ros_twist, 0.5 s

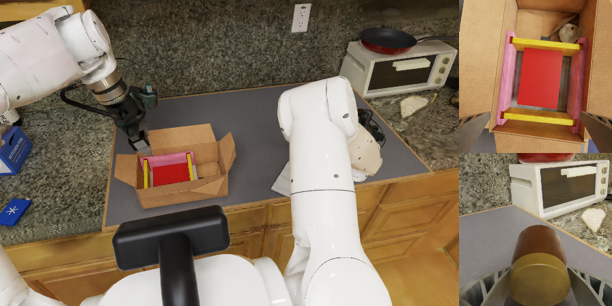R 558 -603 124, 79 -54 -28, -57 -82 -2, 49. L 470 68 234, 3 -25 -97, -99 -12 0, 81. Camera -118 -31 735, 71 -14 -69, -19 -98 0

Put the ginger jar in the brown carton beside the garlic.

right_twist: {linear: {x: -0.010, y: 0.091, z: 0.056}, angular: {x: 0.30, y: 0.09, z: -0.13}}
right_gripper: {position: 0.005}
left_twist: {linear: {x: 0.004, y: 0.113, z: 0.004}, angular: {x: 0.02, y: 0.02, z: 0.30}}
left_gripper: {position: 0.082}
